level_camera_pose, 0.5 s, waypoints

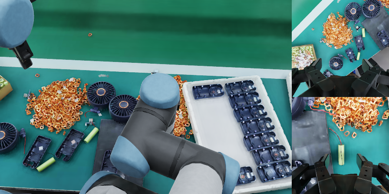R 27 792 346, 0 100 1, 99 0 -14, 56. L -286 536 463, 0 100 -2, 71 -1 -71, 85. Camera 838, 0 84 55, 100 0 0
R507698337500600501599500486056 L428634366500600498571499429085

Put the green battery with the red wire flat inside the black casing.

R507698336499600500599501486056
